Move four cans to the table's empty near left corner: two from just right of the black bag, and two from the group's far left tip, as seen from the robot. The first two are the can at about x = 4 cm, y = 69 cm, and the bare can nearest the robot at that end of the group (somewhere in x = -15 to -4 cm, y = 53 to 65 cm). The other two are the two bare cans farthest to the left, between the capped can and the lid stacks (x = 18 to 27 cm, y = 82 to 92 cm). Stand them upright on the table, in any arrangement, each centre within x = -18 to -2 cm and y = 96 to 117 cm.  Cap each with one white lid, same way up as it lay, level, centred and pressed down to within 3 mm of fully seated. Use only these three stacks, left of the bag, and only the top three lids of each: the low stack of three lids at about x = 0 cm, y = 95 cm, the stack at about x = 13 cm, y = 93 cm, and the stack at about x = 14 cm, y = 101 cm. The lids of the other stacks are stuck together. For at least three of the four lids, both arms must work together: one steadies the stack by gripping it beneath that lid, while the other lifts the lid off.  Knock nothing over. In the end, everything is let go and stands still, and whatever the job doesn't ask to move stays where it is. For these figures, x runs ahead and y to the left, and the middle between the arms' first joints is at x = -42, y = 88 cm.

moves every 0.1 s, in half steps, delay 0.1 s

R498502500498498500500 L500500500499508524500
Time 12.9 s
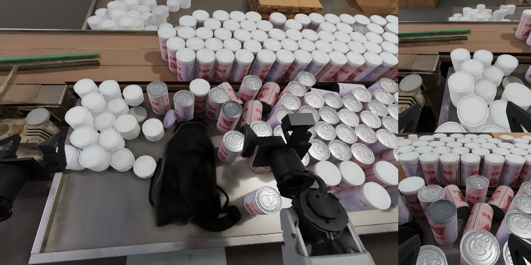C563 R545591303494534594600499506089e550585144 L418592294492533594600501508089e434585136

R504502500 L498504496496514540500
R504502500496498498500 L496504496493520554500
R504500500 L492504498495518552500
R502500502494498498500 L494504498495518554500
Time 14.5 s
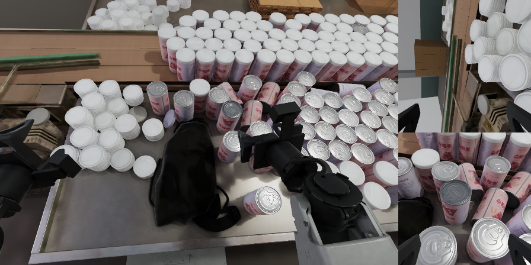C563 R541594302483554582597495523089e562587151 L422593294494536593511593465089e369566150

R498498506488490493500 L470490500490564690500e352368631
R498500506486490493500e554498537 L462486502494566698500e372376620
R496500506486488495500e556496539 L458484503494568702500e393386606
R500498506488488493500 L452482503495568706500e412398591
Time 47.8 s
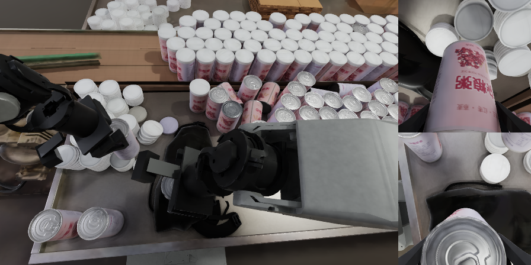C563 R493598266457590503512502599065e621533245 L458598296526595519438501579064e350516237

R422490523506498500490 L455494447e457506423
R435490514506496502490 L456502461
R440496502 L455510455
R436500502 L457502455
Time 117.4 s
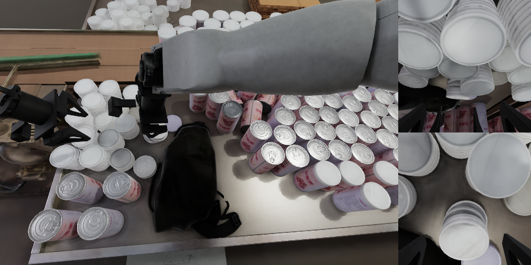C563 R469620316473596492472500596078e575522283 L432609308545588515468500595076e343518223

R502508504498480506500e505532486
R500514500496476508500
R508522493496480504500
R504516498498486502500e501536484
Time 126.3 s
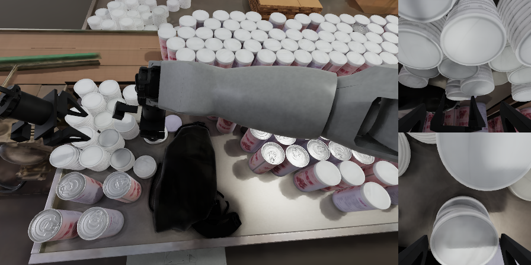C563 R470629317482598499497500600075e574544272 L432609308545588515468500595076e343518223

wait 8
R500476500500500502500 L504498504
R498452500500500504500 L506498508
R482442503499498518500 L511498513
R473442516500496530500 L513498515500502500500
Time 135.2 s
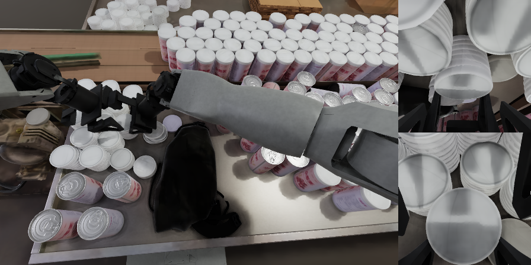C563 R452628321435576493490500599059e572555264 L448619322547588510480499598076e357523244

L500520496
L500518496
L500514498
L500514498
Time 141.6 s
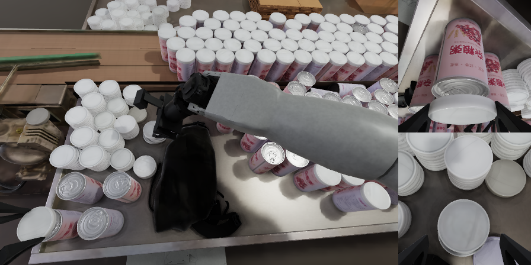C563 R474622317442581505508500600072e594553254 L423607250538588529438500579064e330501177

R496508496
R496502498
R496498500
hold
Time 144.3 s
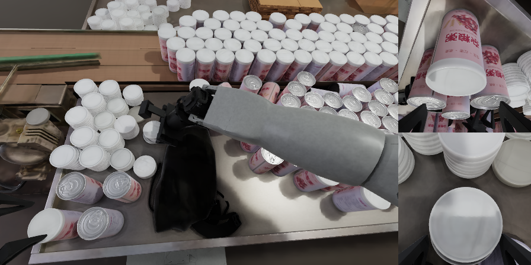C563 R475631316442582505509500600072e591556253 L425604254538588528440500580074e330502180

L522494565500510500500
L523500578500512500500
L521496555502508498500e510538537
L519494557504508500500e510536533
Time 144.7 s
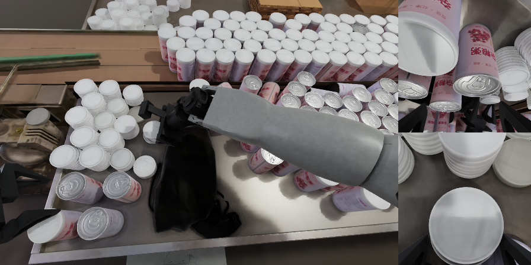C563 R475632316442582505509500600072e591556253 L430602266541587525446501584074e331508189

L517502553500508500500
L523516555494510500500
L524510542496508500500
L525496556502508500500
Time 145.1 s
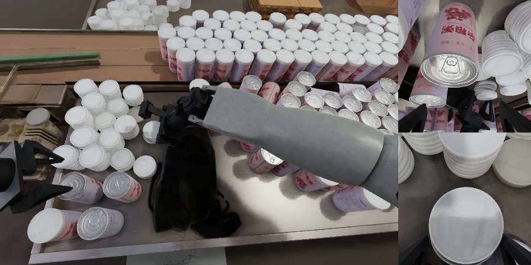C563 R475632316442582505509500600072e591556253 L433603276543588523451502587074e334514197

L524494564502510498500
L523500580502510500500
L525496558504508500500
R500500500500500500495 L531500550504508498500e518502561
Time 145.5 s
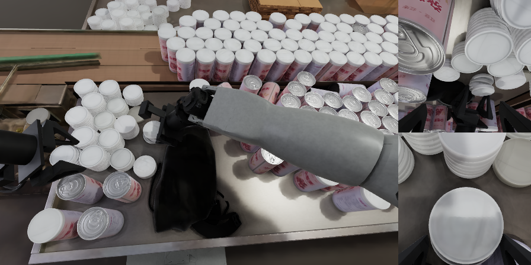C563 R475632316442582505509500600072e591556253 L437604288544587521456501590074e337519207

R502500500500500500495 L539510548500512498500e524502570
R502500500500500500495 L544514567500514498500e535508586
R502500500500500500495 L542498567506510498500
R500500500500500500495 L549494557506510498500
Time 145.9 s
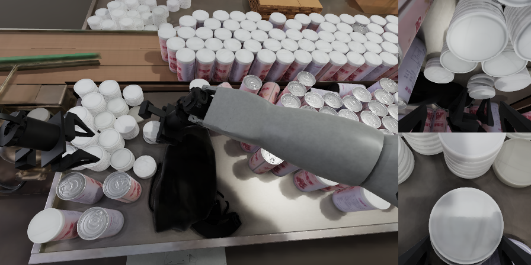C563 R475632316442581505509500600065e591556253 L442607296545588517462502593074e342521218

R500500500500500500495 L548514541502512498500
R502500500500500500495 L551528549502514500500
R502500500500500500495 L546518529500510498500e533504556
R500502500500500500508 L548514531500510498500e535500556
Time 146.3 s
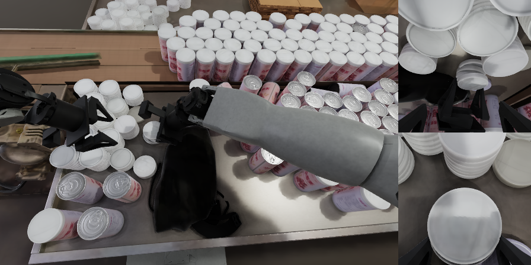C563 R475631316442581505509500600063e591556253 L451610305547587515470500595074e349524230

L547510547502512498500
L550514567506512500500
L546508539502510498500
L545512523500508498500
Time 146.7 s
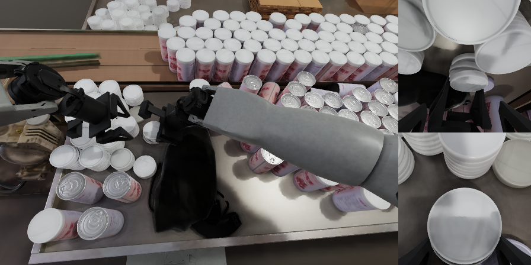C563 R475631316442581506509500600063e591556253 L459614312548587512476500597074e356526240

L535520522500506498500
L528526526502506500500e534500538
L529518518e530496536
L524516507
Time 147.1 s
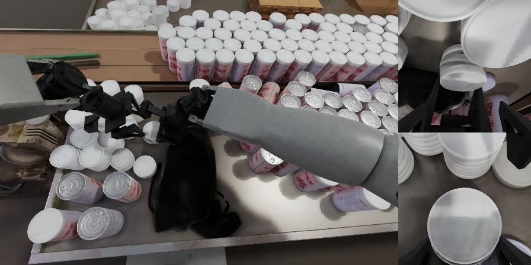C563 R475631316442581506509500600063e591556253 L465619315549587509481500598074e362528246

L517506515
L507510510
L504510504
L502510504
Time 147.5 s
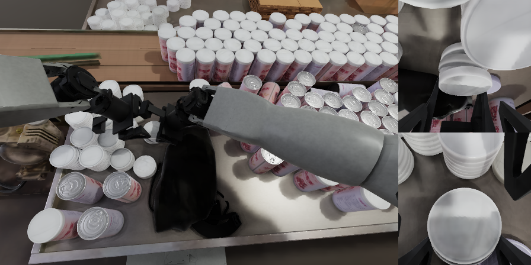C563 R475631316442581506509499600062e591556253 L468621317549587509482500598074e365529249

L504512502
L504514502
L504512502
L502506502
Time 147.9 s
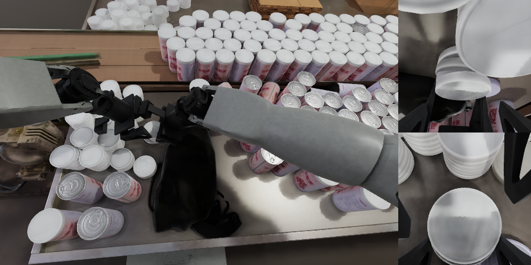C563 R475631317442581506509499600062e591556253 L469623317550586509482500598074e366529249

hold
hold
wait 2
L502510500
L504518500
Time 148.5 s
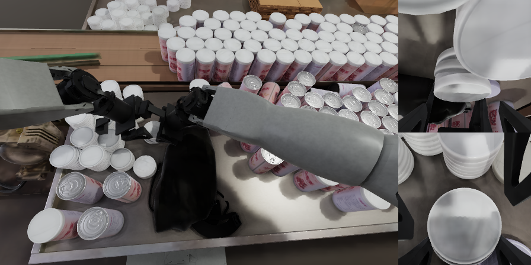C563 R475631317442581506509499600062e591556253 L469624318550586510482500598074e367530249

L506520498
L506518496
L504516496
L500512500
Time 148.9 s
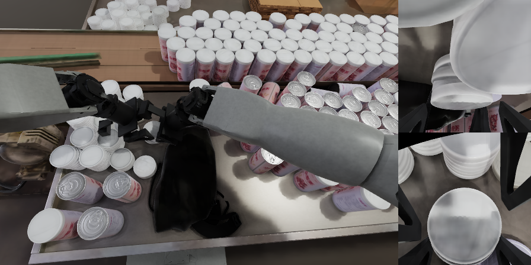C563 R475631317442581506509499600062e591556253 L470627318550586510482499598074e368532250

L500514498
L500516498
L502514498
L502508496
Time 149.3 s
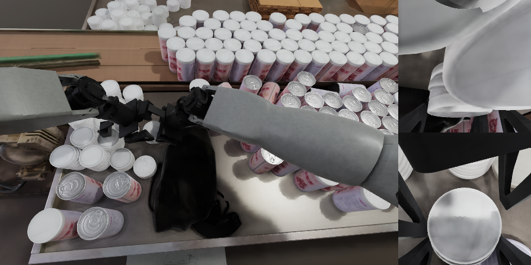C563 R475631317442581506509499600062e591556253 L469629318550586510482499598074e368533250

L502504498
L502500500500500500495
L502500498500500500495
L502500498500500500494
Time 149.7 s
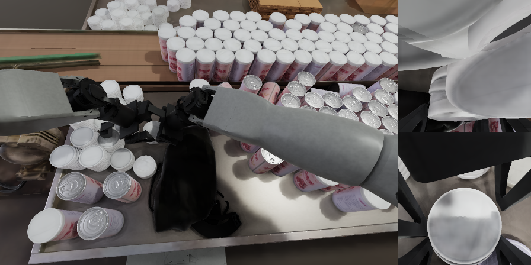C563 R475631317442581506509499600062e591556253 L469630318550586510482499598071e369533250

L502500498500500500494
L500500500498500500494
L500500500500500500494
L500500500500500500494
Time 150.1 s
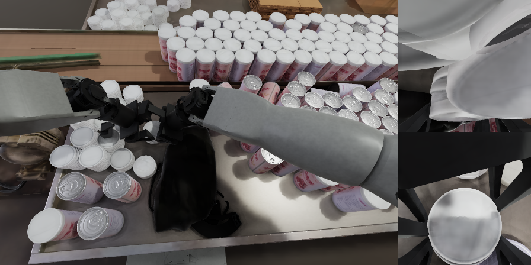C563 R475631317442581506509499600062e591557253 L470630318550586510482499598064e369533250

L500500500500500500495
L500500500500500500495
L500500500500500500507
hold
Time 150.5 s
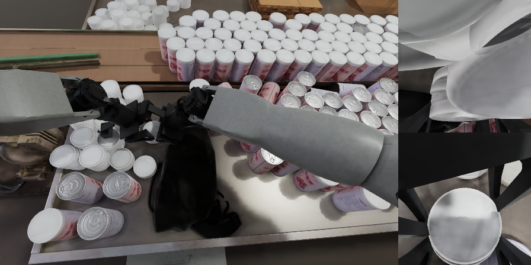C563 R475631317442581506509499600062e591557253 L470630318550586510482499598063e369533250

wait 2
L498494502
L496488502
L492474502
L494462500
L486440501
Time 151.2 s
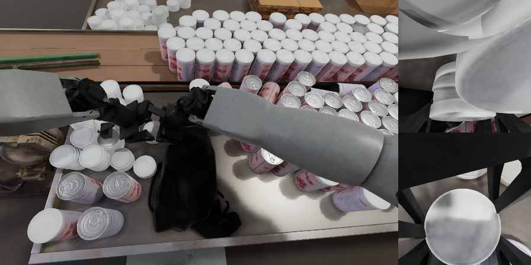C563 R474631317442581506509499600062e591557253 L470628317550586510482499598063e368532249

L482428499
L482430503
L478436493500496500500
L479436477500494500500
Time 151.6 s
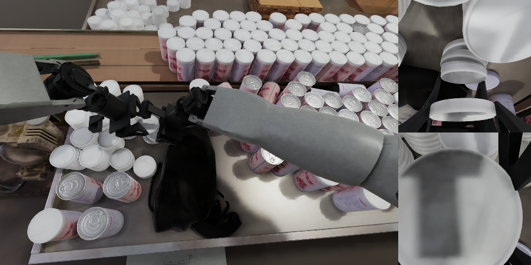C563 R474631316442581506509500600062e591557253 L467617316549586509482500598063e363526248

L476434464500494500500
L475458478
L476478468500490500500
L477490449500486500500
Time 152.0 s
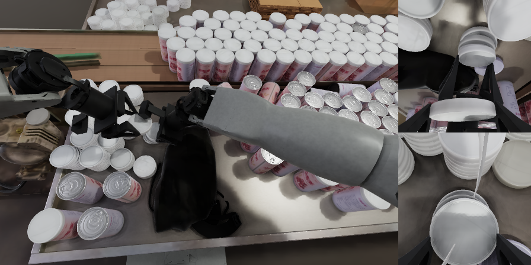C563 R474631316442581506509500600062e591557253 L464606310549586511479500598063e356522242

L481488423498486498500
L482498435496490498500
R502500500500500500514 L480502441498488502500
R502500500500500500511 L478500439500486502500
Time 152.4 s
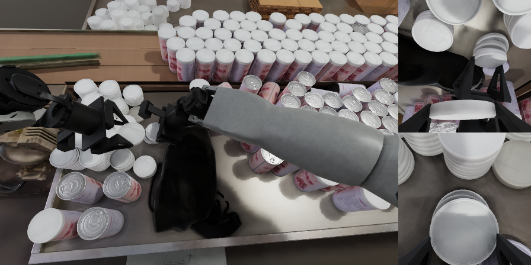C563 R474631316442581506509499600065e591557253 L461604300549586516470500595063e349522233

R500498500500500500506 L481494421498486500500
R500496502 L480500441498490500500
R500496504 L477502443498488500500e475506442
R500496504 L478498437498486500500e474506436
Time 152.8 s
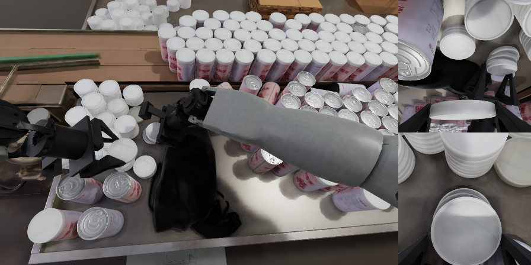C563 R475632316442581505509500600073e591557253 L458603288547586520462499593063e344522223

R500496502 L479496417498484500500
L478508431496490502500
R502494502 L478508437496490502500
R502492504 L480500437498486500500
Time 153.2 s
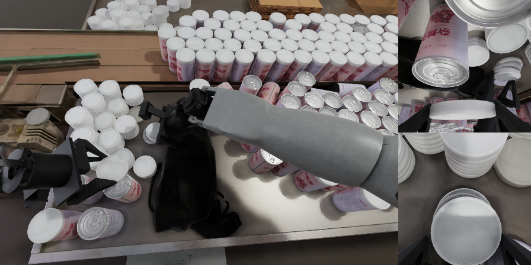C563 R475632316442581505509500600073e591557253 L455603276545586524454500589063e340522213

R504490504 L480492427500484500500
R504492504 L482498439498490500500
R506484502 L482500441498490500500e485494443
R510478503 L484498439500486500500e486492439
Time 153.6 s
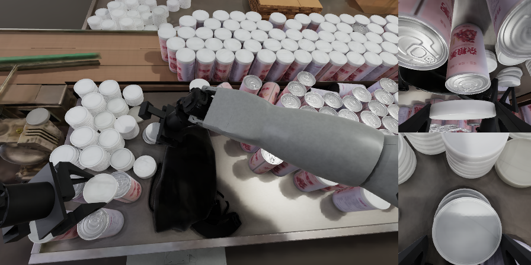C563 R475631316442582505508500600073e592556253 L452602265543586527447499585063e337520203

R512476503 L480498431498484500500e484488435
R512478505500498500500 L483504423494488498500
R520486501500496500500 L483514445496492500500
R526490502500494500500 L488516469500494500500
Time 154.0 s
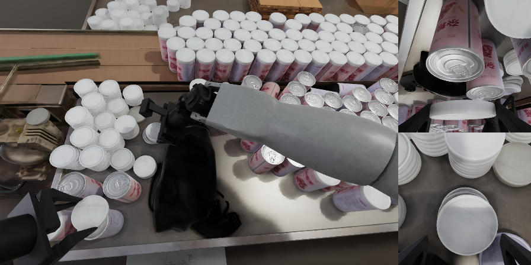C563 R476628315442581504508500600073e594555253 L450602253541586529440501580063e335518194

R530494502 L493516482
R528496502502496500500 L495514486500496500500
R516496501 L492508494
R506498500 L496510492
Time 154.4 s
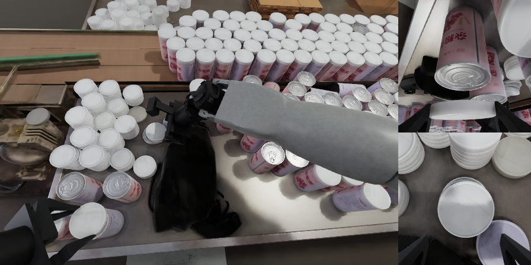C563 R481627316442581503505500600073e597553252 L449604250540586532439500579063e334518192

R500496502 L496512498
L496516500
L498518500
L500514500e504514494
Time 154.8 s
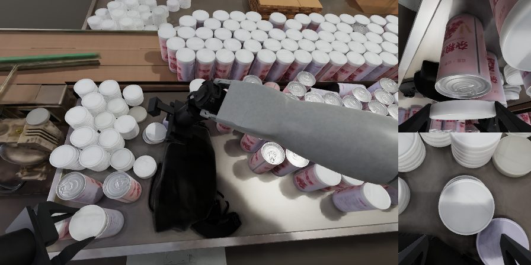C563 R481626316442581503504500600073e597552252 L448606250540586532438500578063e334518192

L502508498e502512492
L498508494
L500508492
L500502500
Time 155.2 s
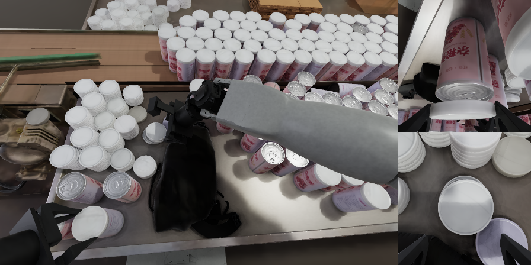C563 R481626316442581503504500600073e597552252 L448608249540586532437500578063e335520191

hold
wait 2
R510496501 L498506502504500494500
R516492499 L496512504507500490500
R516492501 L494512504506498494500
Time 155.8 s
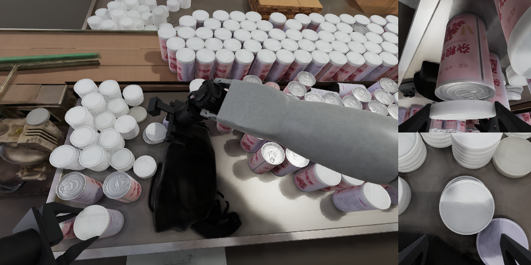C563 R482626315442581502504500600073e598552252 L449608251543584534438500579063e335520191

R510496503 L490514497
L498514498
L500514500
L498516500
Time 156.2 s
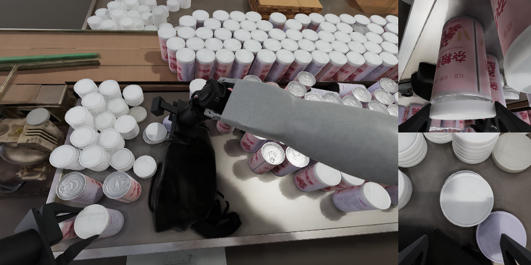C563 R483626315442581503504500600073e599551252 L448611250543583535438500578063e334520190

L498516500
L496514500
L496512498
L498506498
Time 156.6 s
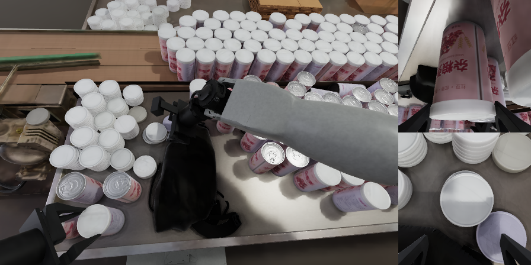C563 R483626315442581503504500600073e599551252 L448612251544582535438500578063e335521190

L498504498
L498504498
L498506498
L498504498
L498504498
L498504498
L498504498498500500514
L498504498498500500512
L498502500500500500507
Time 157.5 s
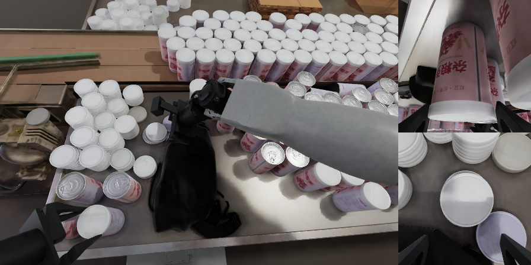C563 R483626315442581503504500600073e599551252 L448613251544583535437500578071e335521190

L502496500
L502496500
hold
L502470502
L500444502
L501442524500504502500
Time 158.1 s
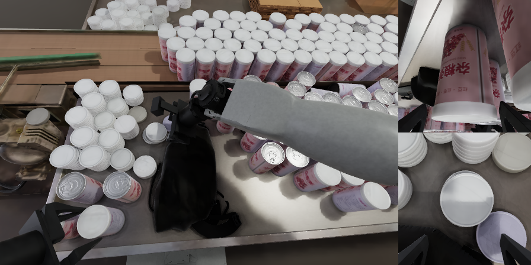C563 R483626315442581503504500600073e599551252 L448612249544583534438501578074e335521190

L498452560502508504500
L502464570502508504500
L508478571502510502500
L508492573500512504500
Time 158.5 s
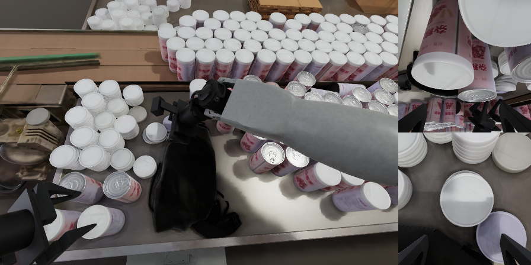C563 R483626315442581503504500600073e599551252 L448603258544584532442500581074e334519193

L505500582500512506500
L506498560502508504500
L510492563502508502500
L508496565500510504500
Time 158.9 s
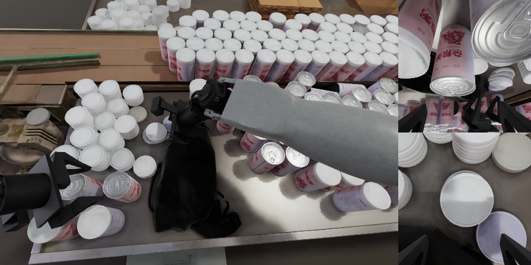C563 R483626315442581503504500600073e599551252 L449602271544585528448499585074e337523202

L505500580500510506500
L508496563502508502500e515496557
L514496561502508502500e516490563
L514500567500512504500
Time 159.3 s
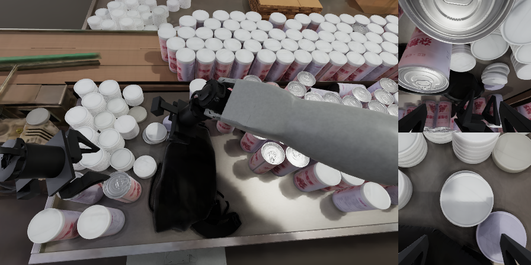C563 R483626315442581503504500600073e599551252 L450603281543587524453499588074e341525212

L516500591502514506500
L518494571504510504500
L527504556502510504500e528494566
L531518552498514506500e536492574
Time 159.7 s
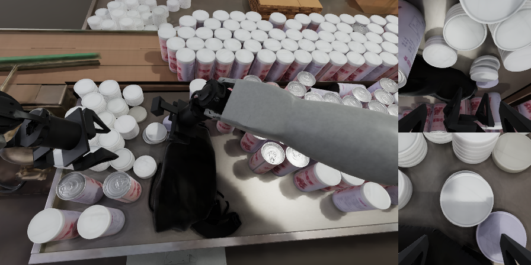C563 R483626315442581503504500600073e599551252 L453604294542588521460497592074e346525224

L534532564498516508500
L536508560504512504500
L539504554504512502500
L537522546498516504500e546492569
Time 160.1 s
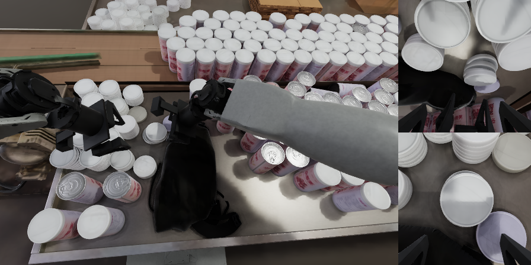C563 R483626315442581503504500600073e599551252 L459609303540590516468497595074e353525236

L538536560500516508500e559490582
L539516542500512504500
L543506543504510500500
L534516536502510502500
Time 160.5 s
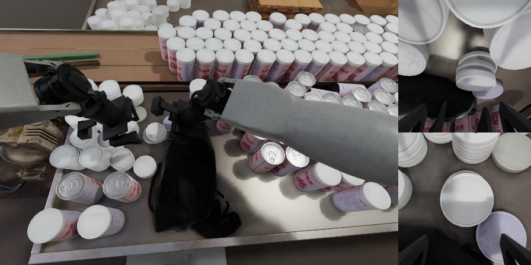C563 R483626315442581503504500600073e599551252 L465615310538592510477499597074e362524248

L522530535500508504500
L527524522498508502500
L523518511
L516520503e517500517
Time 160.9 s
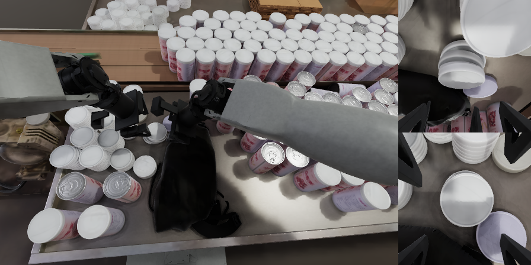C563 R483626315442581503504500600073e599551252 L469619317536593509481498598074e368525254

L510518501e511498511
L504514502
L504510506
L506510506
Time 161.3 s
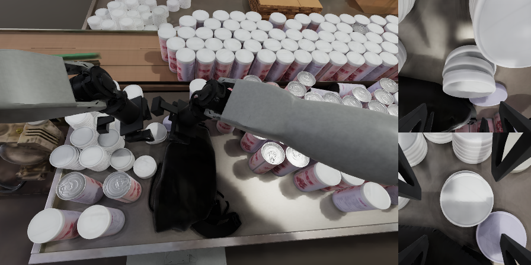C563 R483626315442581503504500600073e599551252 L471623315536593507483499598074e370526255

L504512504
L504512504
L502508502
L502504500
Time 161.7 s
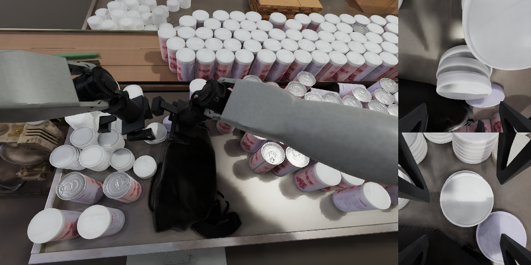C563 R483626315442581503504500600073e599551252 L471625317536593508482499598074e371527256

hold
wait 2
L506510502502500504500
L508518504500500506500
L510518503
